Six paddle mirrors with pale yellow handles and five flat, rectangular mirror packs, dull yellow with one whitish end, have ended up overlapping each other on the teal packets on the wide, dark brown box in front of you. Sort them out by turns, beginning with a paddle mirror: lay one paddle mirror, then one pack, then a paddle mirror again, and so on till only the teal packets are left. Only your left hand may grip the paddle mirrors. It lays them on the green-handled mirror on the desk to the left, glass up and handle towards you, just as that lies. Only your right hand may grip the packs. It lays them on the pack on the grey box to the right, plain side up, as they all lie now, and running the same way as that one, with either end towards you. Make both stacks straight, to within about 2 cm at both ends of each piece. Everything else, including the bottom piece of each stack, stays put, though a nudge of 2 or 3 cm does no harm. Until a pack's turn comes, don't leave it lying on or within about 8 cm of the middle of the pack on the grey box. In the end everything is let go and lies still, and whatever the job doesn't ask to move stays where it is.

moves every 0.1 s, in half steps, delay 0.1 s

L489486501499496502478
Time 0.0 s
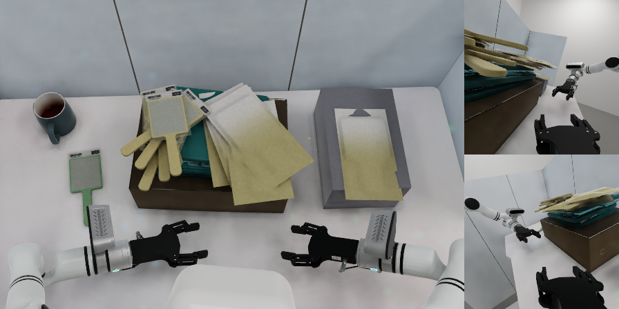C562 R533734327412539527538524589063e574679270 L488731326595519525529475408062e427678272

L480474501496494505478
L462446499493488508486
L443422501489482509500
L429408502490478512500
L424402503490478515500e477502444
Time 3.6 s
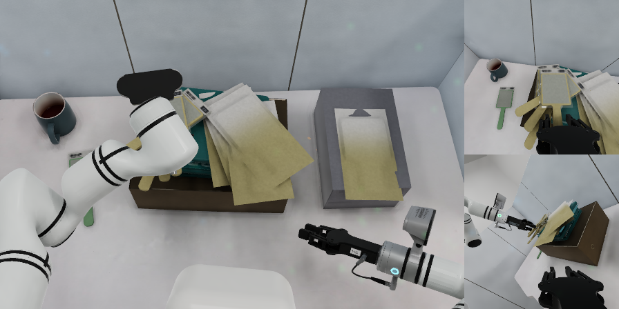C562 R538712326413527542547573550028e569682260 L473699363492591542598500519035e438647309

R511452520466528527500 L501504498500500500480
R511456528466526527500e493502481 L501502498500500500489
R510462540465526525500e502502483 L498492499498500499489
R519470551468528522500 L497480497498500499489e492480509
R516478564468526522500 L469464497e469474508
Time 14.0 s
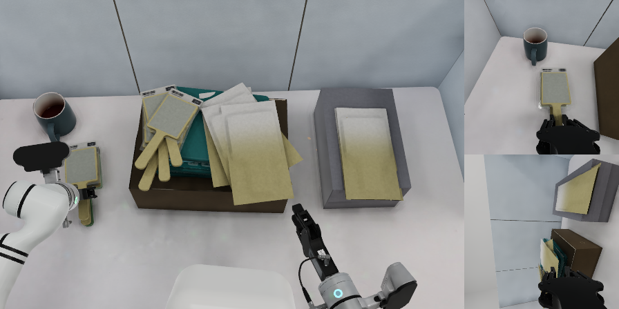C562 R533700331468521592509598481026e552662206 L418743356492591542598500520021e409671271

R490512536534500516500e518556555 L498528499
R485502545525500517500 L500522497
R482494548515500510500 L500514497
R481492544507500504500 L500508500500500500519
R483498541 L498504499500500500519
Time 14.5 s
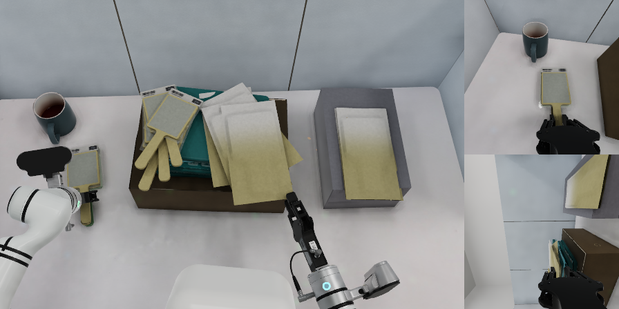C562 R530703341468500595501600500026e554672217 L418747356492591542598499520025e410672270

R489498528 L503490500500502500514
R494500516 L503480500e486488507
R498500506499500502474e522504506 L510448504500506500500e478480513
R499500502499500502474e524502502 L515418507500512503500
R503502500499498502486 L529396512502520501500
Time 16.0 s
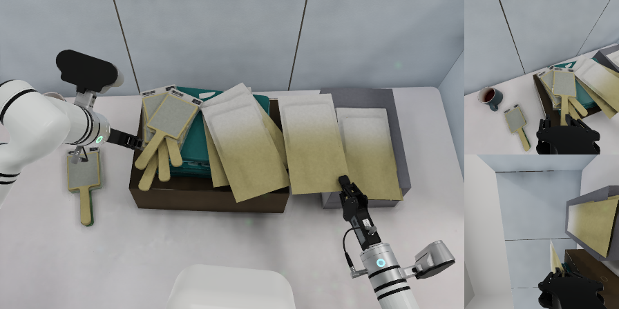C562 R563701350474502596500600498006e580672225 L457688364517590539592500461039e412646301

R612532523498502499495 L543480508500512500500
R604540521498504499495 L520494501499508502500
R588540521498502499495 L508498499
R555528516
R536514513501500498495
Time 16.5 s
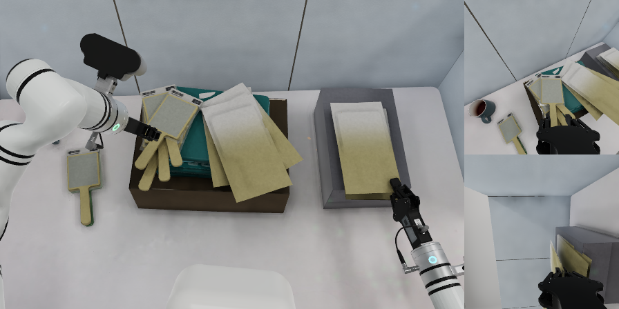C562 R586712354477505597501600495006e590672236 L462686365519591538590500456039e416642305

R512504508
R506494505
R502492504
R500492503
R500494503
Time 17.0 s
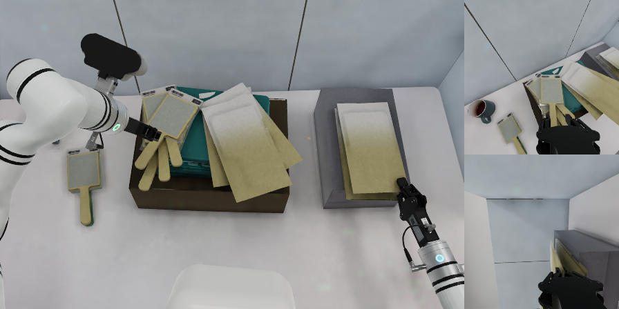C562 R589714355477505597501600495006e592672240 L463686365519591538589500455039e416642305

R502496501
R502496501
R502496501
hold
hold
hold
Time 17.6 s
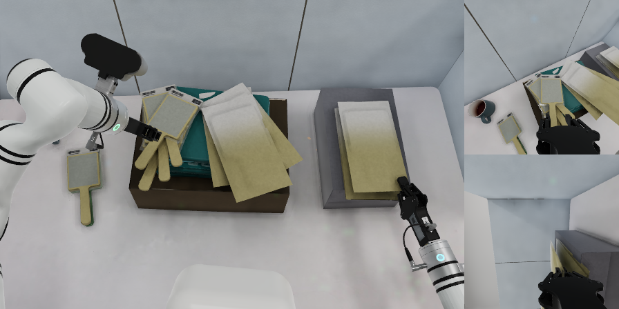C562 R589713355477504597501600496006e592672240 L463686365519591538589500455039e416643305

hold
R500504500 L502514504
R501510498 L502528507
R501518496 L503554508
R500524494 L504570511
R497518497 L505564507
R497510500 L502548504
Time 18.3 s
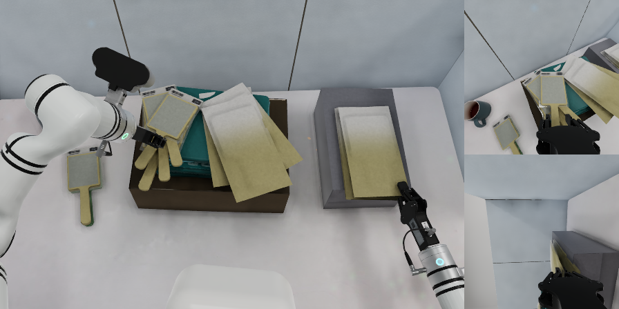C562 R590717354477505597502600495006e591673242 L464699367518591538589501455039e417648303

R497502500502500501522 L502530501
R497498500499502502522 L499518502
R496494502486500498517 L499508502501498498471
R498498499471500494500 L497506500500498500471
R511500491464502487500 L497502500500500500481
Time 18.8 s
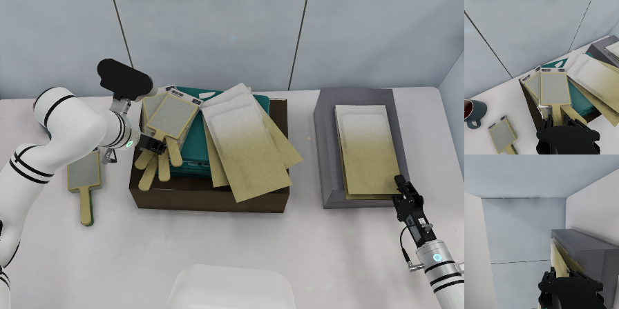C562 R588716355476510597501599490026e593671240 L464703368519591538589500455026e417652301

R512508486458502487500 L500502500500500500488
R516510485458502487500 L497490500500498500488
R517508483461500484500 L494478498500498500488
R515504479475500489500 L470464495500490500490
R514496478491498492500 L447458491500482500490
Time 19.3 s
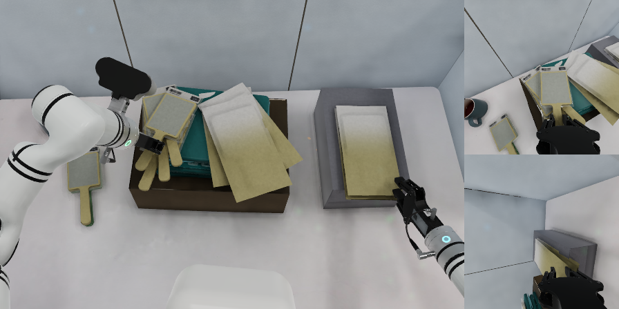C562 R590715352479544587510590457026e609652232 L462699366518591538591499458022e415651300

R487498460494496498500 L409474482502472501490
R464490450497494500500 L382492475502462501490
R428482458503488503500 L372522471500458503490e458536445
R406480471507486504500 L378542473500460503490e469546438
R384474482513484506500 L407580473498464499490
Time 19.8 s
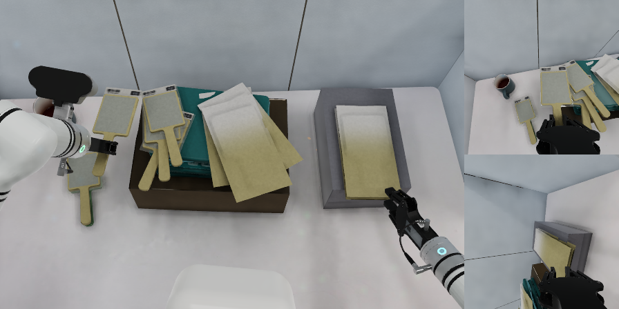C562 R579712344472544586513590458026e610648227 L438698361506590542599500485022e407654292

R381474485515484507500 L425604480500466500490
R380472486513484509500 L446622483498472499490
R383470489515484507500 L459626486498476499490
R392472491513484506500 L469616487500478500490
R397474490512486508500 L475604489501480498490
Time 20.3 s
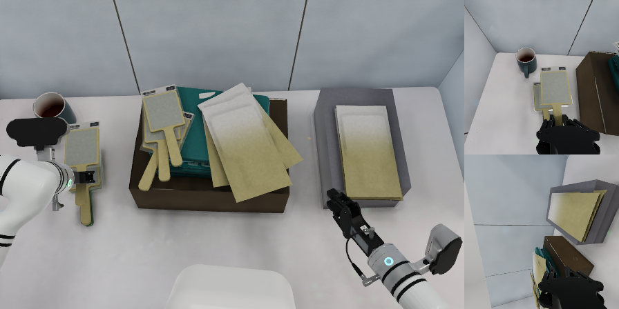C562 R548704340456531585514595473026e601657224 L422727357495591542599501511022e407667276

R429480494509490505500 L484572494501488498490
R454486498507494504500 L488546495498492499490
R482494500 L496518502
R493500499 L497506500
hold
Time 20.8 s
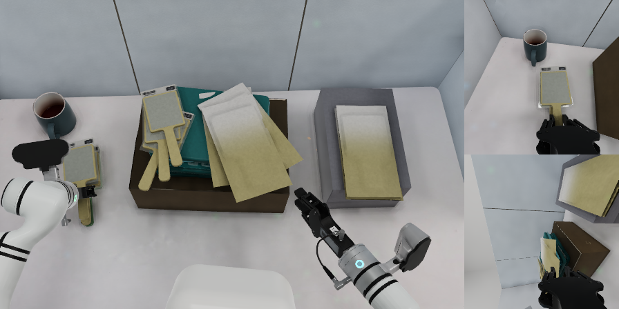C562 R534700339449524583512597480026e597662224 L419740356492591541598500520022e411672271

hold
hold
R496506505505500504500 L497504500500500503490
R495508509512500508500 L497510500499502504490
R489512519522500514500 L500522500495502506490
R482516530530500521500 L500528503492502509490
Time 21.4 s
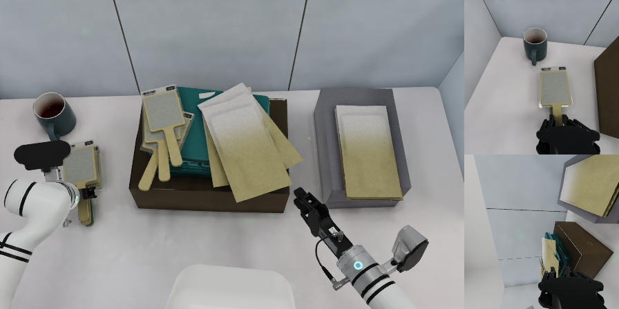C562 R534703341448514585509599489026e591667225 L418743355489591539598503519022e411672272

R471508536521500518500 L503520505495502506490
R465494541512500513500 L503510505497502503490e494490516
R470492540506500505500 L500504503499502502518e488488511
R474496539 L496496505500500500518
R483498525 L497488503500500500514
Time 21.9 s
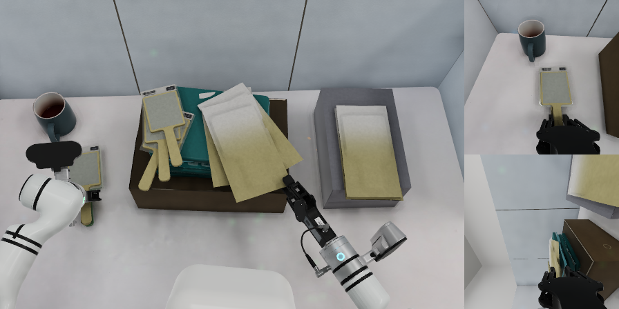C562 R528704349448500585500600500026e580676233 L419747356487592536598507518031e412671275

R491500513 L500478503
R496502507500500500474 L508450507
R499502504500500500474 L519430509503498500500
R499500502500500500486 L537408516
R500502500500500500495 L546398514501498498500e505470555
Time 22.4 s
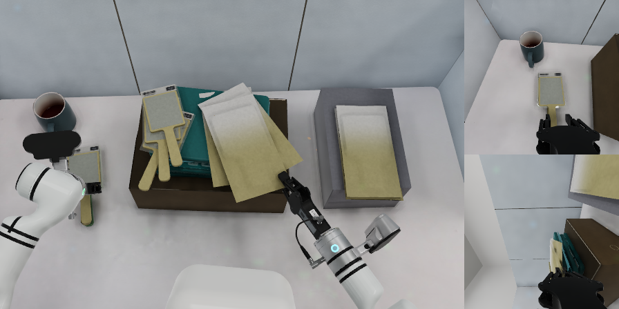C562 R527704352448500585500600500006e580677235 L423733356487592536598506519039e412668281

R504496498500500500495e517494502 L560392520
R511488496500500500495e524490497 L561394518503498500500
R542480497500504500495 L570400520
R568476498500508500495 L572406520503500500500
R602486501498514499495 L587414522504498498500
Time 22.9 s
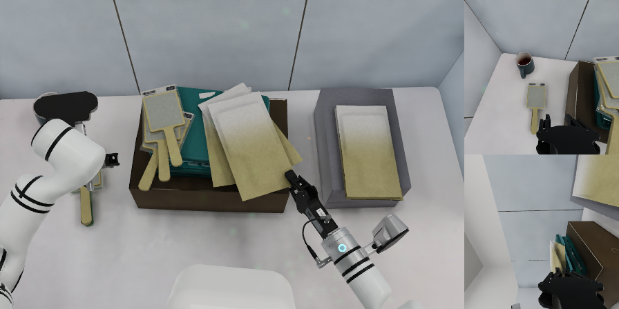C562 R532701352450500586500600501006e583675234 L437710360487592537597505522039e418660295

R622492505500518500495 L592420522504498498500
R631502505500520500495 L601430524505498497500
R625510505497518500495 L605438525504498495500
R627522506497518500495 L601452521503498497500
R627530506498518499495 L591462520504498498500
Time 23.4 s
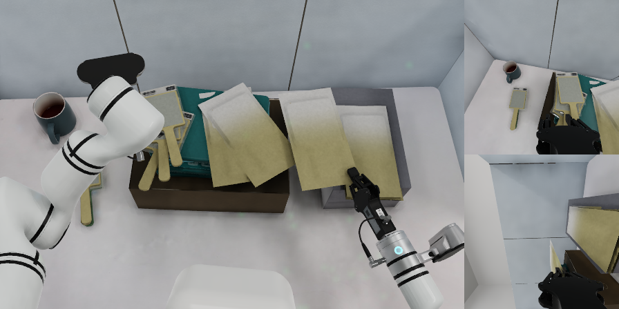C562 R564701354465501594500600499006e589671232 L461692366488591539596501526039e436648308

R608538506497514500495 L565476514
R593538506497512500495 L540486508
R561526505498508499495e499508526 L516494503
R536514504498504499495e496508517 L507496501e493488505
R506506502 Le490490505
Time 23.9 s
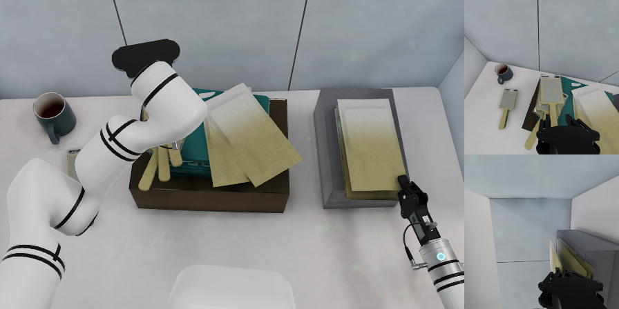C562 R590711355477505597502600495006e592672237 L473688368488591540596501527039e446642311

L499494504
R497496500 L499496502
R499496502
hold
hold
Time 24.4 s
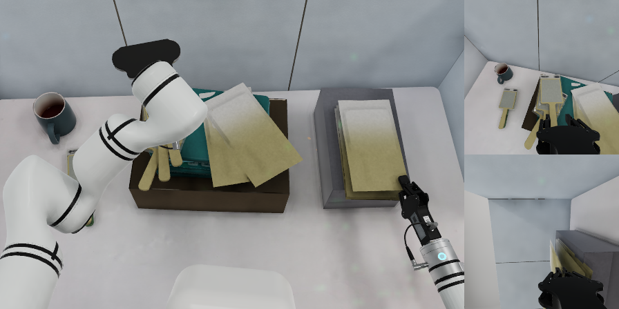C562 R589711355477505597501600495006e591672238 L473688368488591541596500527039e445641311

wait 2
R501504498 L499514504
R501510498 L499530507500498500500
R503518497 L496556507
R503522497 L496572510
R501518498 L498566506
R498508499 L499552502
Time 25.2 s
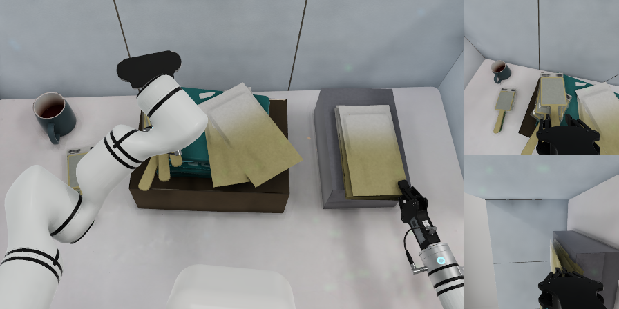C562 R590716354477505597501600495006e591673241 L472698371488590541596500528039e444646309

R500500500502500501522 L501534498
R502496501500500500522 L500522497
R499492502487500497517 L501512498500500500471e489496501
R502494501472500492500 L500508497500500500471e489494504
R512500492464500487500 L501502498500500497481
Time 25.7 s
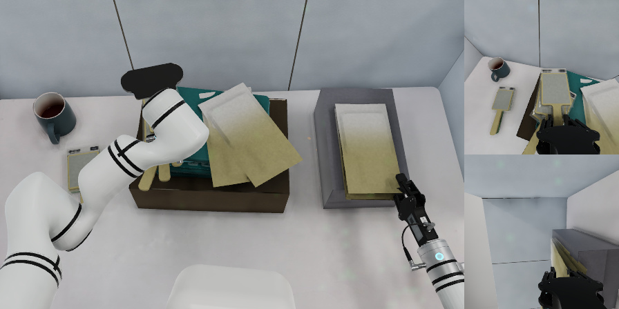C562 R589714355476510596501599490026e593670239 L472705371487590541596501528026e443649308

R516506487459502486500 L500502500498500499487
R516508485459502483500 L497494500498500499487
R516506482461500484500 L496484499500500500487
R517502478476498488500 L478470494
R515494476489496491500 L461460490
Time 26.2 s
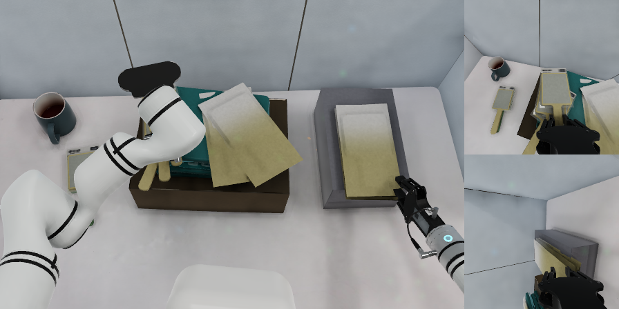C562 R589715352478543588509590458027e609652233 L471703370488591541596500527023e440648308

R480492462496490499500 L419470480500502500490
R454480458500482500500 L393482474
R416474478507472504500 L375502471499500502490
R393472498513466506500 L377512471
R378470516516464509500 L383534470500500500490
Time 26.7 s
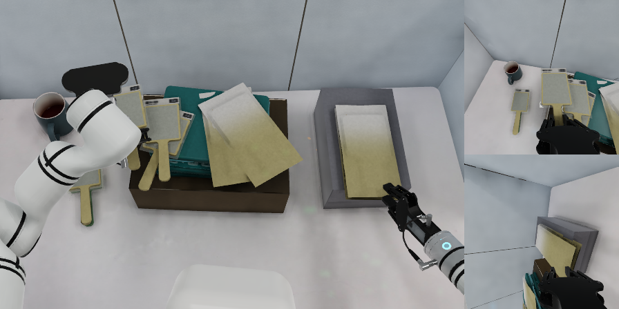C562 R577709346464542583515591461027e613646232 L449698364490591541597500524023e423651303

R378472524516464509500 L393550471500502500490
R379474530516464509500 L412576474
R382476533516464509500e482550569 L426592478500500500490
R414484523513474506500e481540552 L442608482
R444490515510484504500 L451616484498500499490
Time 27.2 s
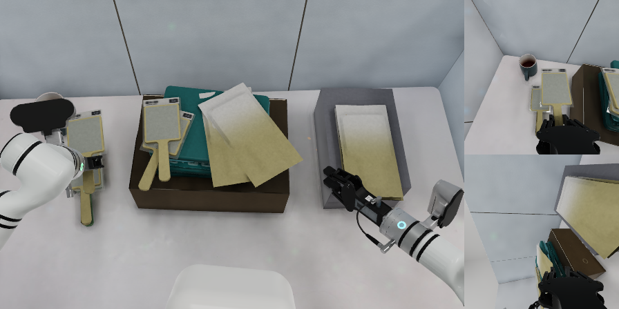C562 R547703352436527572517596479027e611655245 L427715359491590542598500521023e406660285

R478498507503494503500 L465606486
R492498503 L471592488
L482562493500500500490e513526469
L490540494e514520481
R501504498 L498518499
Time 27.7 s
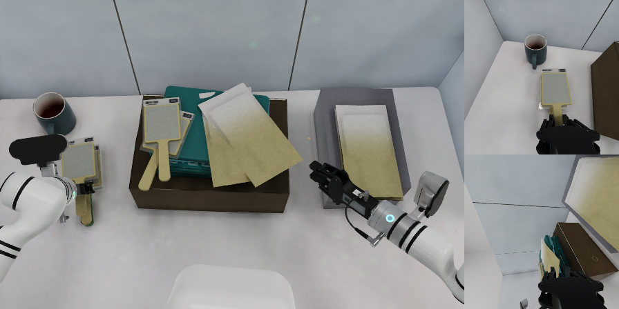C562 R542702354432524570516597483027e610658249 L418737356491591541598500520023e405668273

R501504498 L500506497
hold
hold
R496506505505500504500 L500506500
R492508509511500509500 L500512500
R480510517520500520500 L498522499500502500490
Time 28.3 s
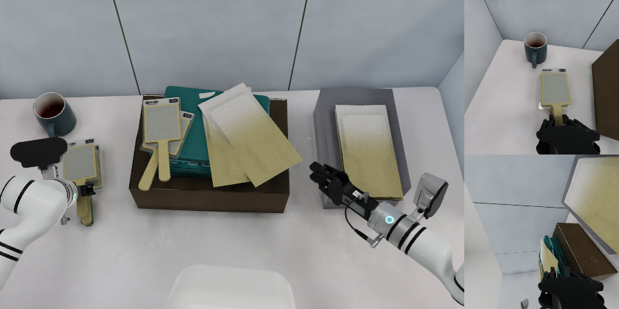C562 R543703354432521570515598485027e607660250 L418739356491590542598500520023e406669272

R471512525526500528500 L497528500
R458508530516500524500 L498522499
R449496535510498516500 L500514500
R461492535506498505500 L500508500500502500517
R467494529 L498504499500500500517
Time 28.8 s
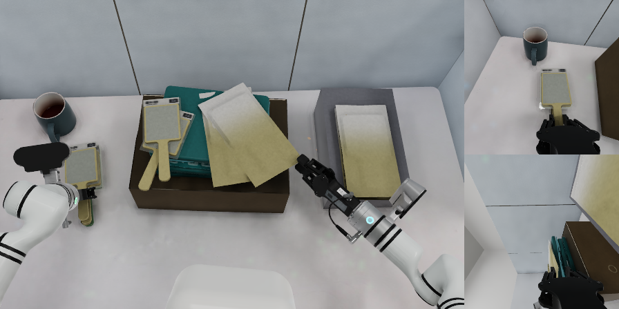C562 R536706361431501572501600499027e593673259 L418744356492590542598500519025e407670271

R480496520 L501492498500500500513
R488500511 L504480498
R496502505500500500473 L514450502
R499500502500500500473 L524424505
R502498501500500500486 L542406510500504500500
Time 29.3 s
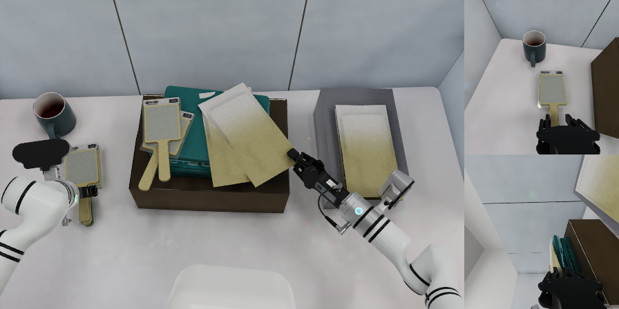C562 R532706365431500572500600500010e591674262 L420737356492591541598500519039e407668274

R502500501500500500495 L552400508
R506494500500500500495 L565394511
R510490498500502500495 L570394510502504501500e541476572
R535484493500508500495 L582400512502508501500e554472576
R557480489500512500495 L594410510500508500500
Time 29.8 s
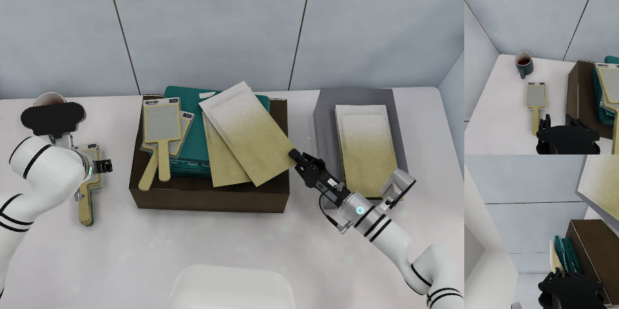C562 R533704364431500573500600500006e591674260 L435711358492591541598500518039e412661289

R592488485500522500495 L604418511501508498500
R612496481498528499495 L609428512501506498500
R629508476497534497495 L607444511500506500500
R634512476498536499495e485502434 L604454511500508500500
R632522476497536500495e478506446 L574470506500506500500e545460531
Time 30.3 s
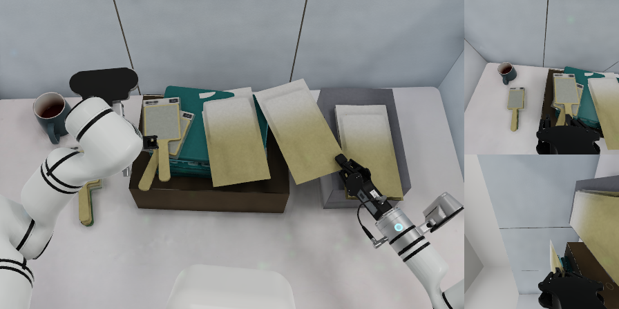C562 R559702361450500586501600500006e594672246 L460693361494591542599500514039e429651305

R617526474497534500495 L548482502e521468518
R602526477496528499495 L517490504
R589526482494524500495 L506496502
R557520489497516500495
R532514493500510500495
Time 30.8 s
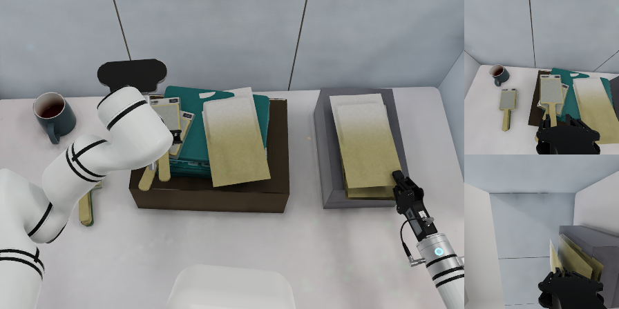C562 R587709356474504597501600496006e591672237 L469690361495591542599500512039e435646309

R511504496 Le486486504
R503496500 Le486486504
R499494502 L499494504
R499496502 L500500500
hold
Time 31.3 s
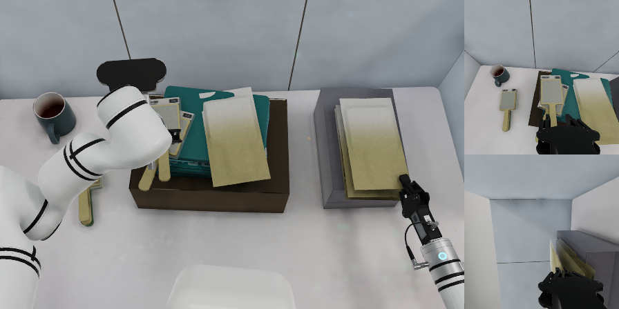C562 R590710355477504597501600496006e590673237 L469689361495591542599500512039e433644310

R500496500
R500496500
hold
hold
hold
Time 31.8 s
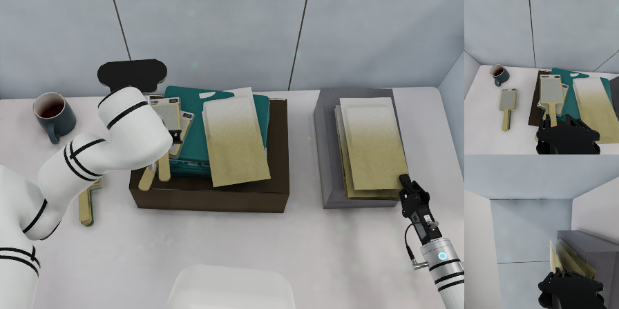C562 R589710355477504597501600496006e590673238 L469690361495591542599500512039e433645309

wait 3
R501504498 L500512503
R501508498 L499526507
R501520498497498500495 L498552509
R501526498 L498572511
R501520498 L500566506
R500510500 L502550501
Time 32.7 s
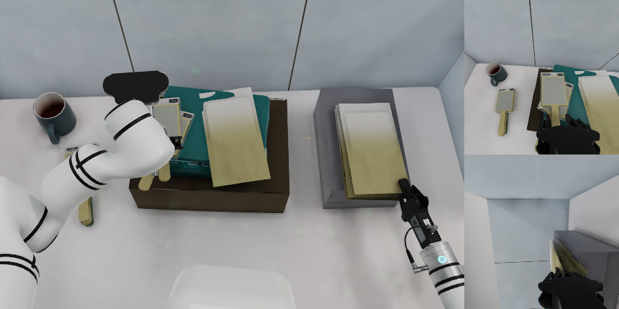C562 R590714354476505597501600495006e590673239 L468701364495590542599500512039e431649307

R499502502502500501522 L503530500
R500498500500500500522 L501518498
R499494502487500497517 L502510501500502500471
R502494501471500494500 L501506498500502500471
R511500494464500487500 L501504498500500500481
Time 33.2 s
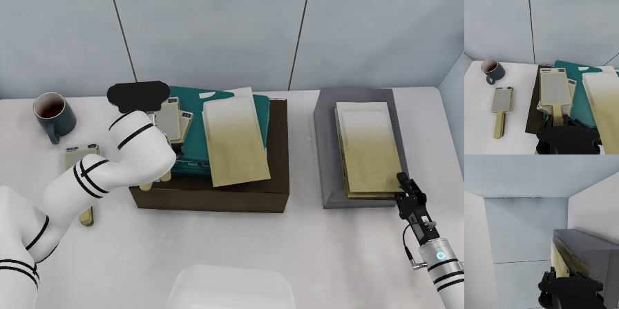C562 R588712355476510596501599490026e592671238 L468706364495590542599500511026e431653305

R516508487459500486500 L501502498500500500487
R516510485458500485500 L500492497500500500487
R519508484459500483500 L497482497499500502487
R518502479475500486500 L476466498
R517494478491500489500 L453458496500498500490
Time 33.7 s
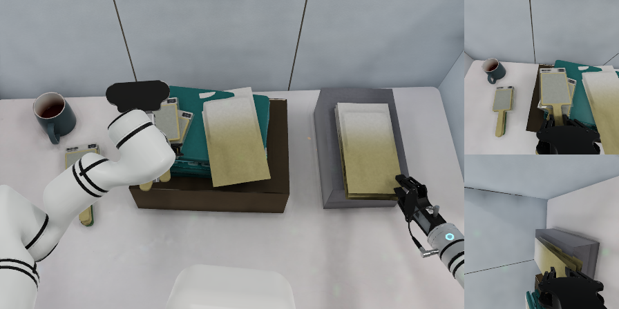C562 R589713352477543587509590457026e610651232 L467704363495591542599500511023e429652304

R485498463493500496500 L413470491500494500490
R460494455494498498500 L386486486502494501490
R424490466499494502500 L373508482502490501490
R401488480502494501500 L375524482500490500490
R383482491506492502500 L387556484499492502490
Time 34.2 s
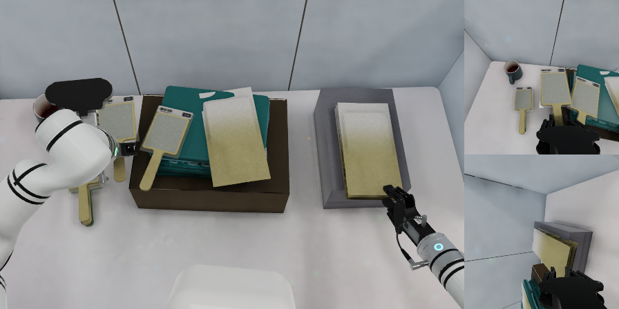C562 R577710345475547585513588455026e611647228 L444701360494591542599499515023e414653298

R385484496507494504500 L397578485499494502490
R382486499509492505500 L421600484
R378482500512488505500 L435612489500494500490
R378484500513486506500 L458608490
R375486501515486507500 L467600490e516544448
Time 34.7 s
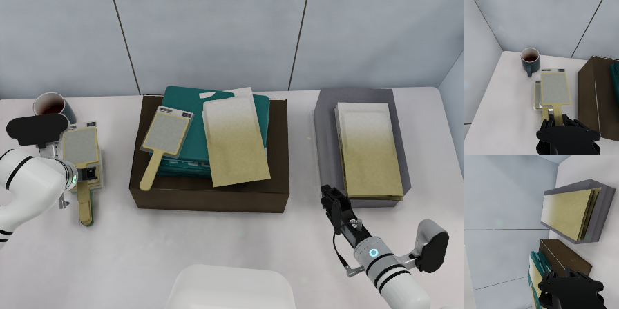C562 R545706343465539585514592464026e602659228 L423724357492591541598500519023e403662280

R381492500515484507500 L480568496e519534466
R387492500516482509500 L492546493
R421496500513486506500 L500518503
R448496500509490505500 L498506499
R479502500
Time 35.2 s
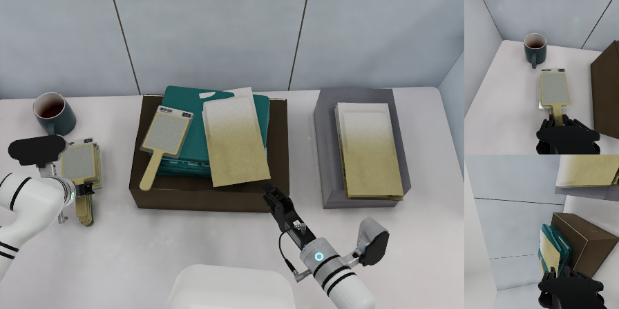C562 R519703343451525583513597478026e588670229 L418737356492591541598500519023e405667273

R494502500
R500504500
R501506498
R501504498
hold
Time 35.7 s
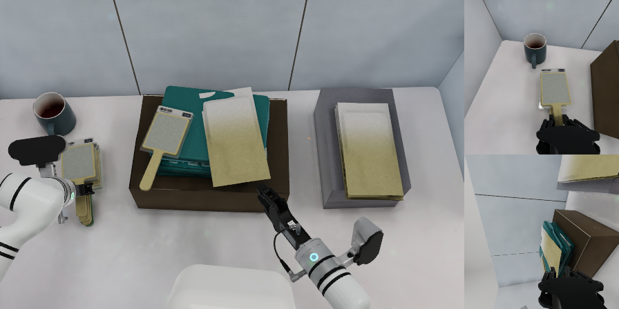C562 R517703343450524583512597480026e585672229 L418737356492591541598500519023e405668273

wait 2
R499506504505496504500 L500506500
R498508509512494508500 L500510500
R493514518521490515500 L498522499
R486514525529484522500 L498528499500504500490
R474504533520488520500 L498524499
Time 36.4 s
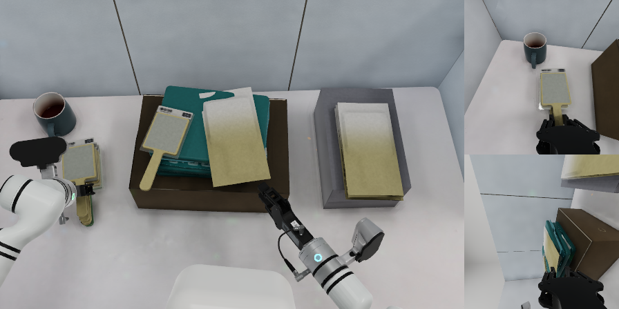C562 R518709346443509582506600494026e578676231 L418740356492590542598500518023e406668272

R458490540514492515500 L498516499
R463490537509494508500 L501508498498500499517
R470494532e502508541 L500504497497500500517
R479490521e509502526 L501490498500500500513
R491498513 L504476501
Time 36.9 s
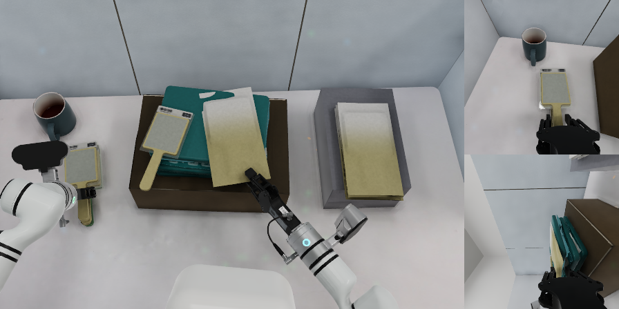C562 R510707354439499579499600500026e572681242 L418741356493591542599500517038e405668273

R498504506498500499474 L516444500500504500500
R499502502500500500474 L527416499499508502500
R500498500500500500486 L549394505502514501500
R500500500500500500495e515498505 L560390501500516500500e508476552
R504496498500500500495e521496503 L573390505500520500500e519474564
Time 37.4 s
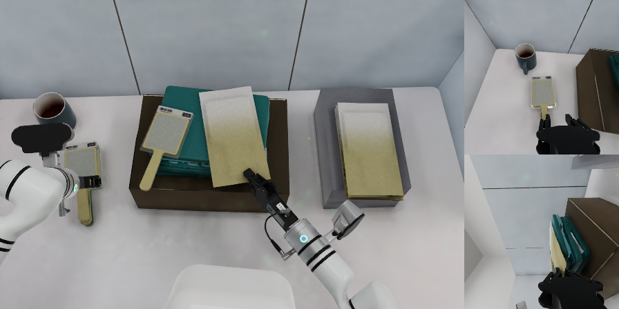C562 R509707355439500579500600500006e573681244 L426723356496591542599500511039e404664278

R511490499500500500495 L584398501499524502500
R532484496500502500495 L597404501502528501500
R553480493 L602410504502530501500
R587490494498506499495 L604428502500530500500
R609494496500506497495 L601440503502530501500
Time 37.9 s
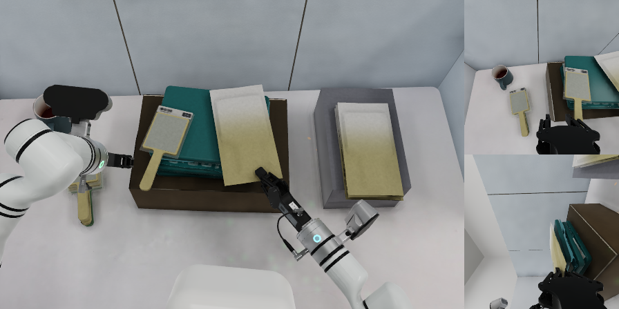C562 R518704354440500580500600500006e580678242 L449698356505591542599500488039e411655295

R619502497500506500495 L574464500500522500500
R622504497500506500495 L548480499500514500500
R625506497500508500495 L520494499
R628504499501508498495 L508500499
R625508499500506497495 Le487486502
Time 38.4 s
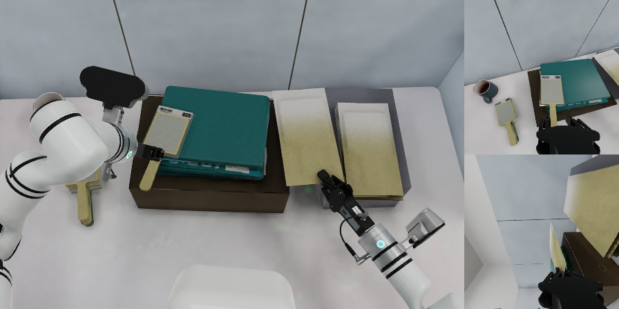C562 R550705354446501584500600499006e591673241 L463691357511590541597500474039e418649303

R622506500498506496495 Le485484503
R611506500498506496495 L496496502
R599504501500506497495
R564498502
R537494506501502498495
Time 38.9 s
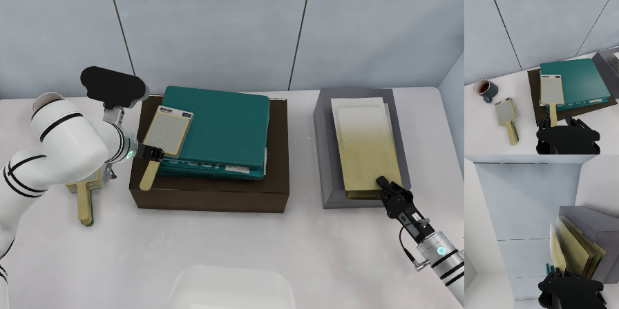C562 R578709352451505587502600496006e599668247 L463691357511591541597500474039e417648303

R515492505
R509492505 Le489490501
R503492503 Le490490499
R503492503 L497498503
R505492504
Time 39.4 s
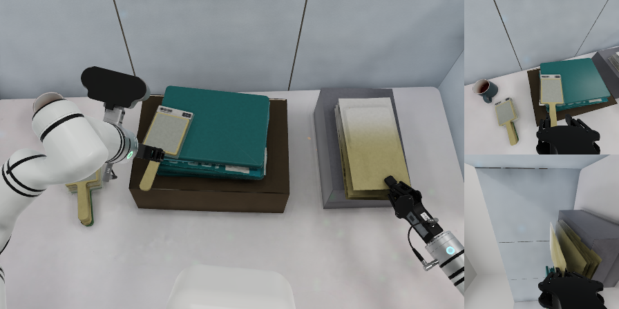C562 R581709353451505587502600495006e600668249 L463691357511591541597500474039e416647303

R506494502
hold
hold
hold
hold
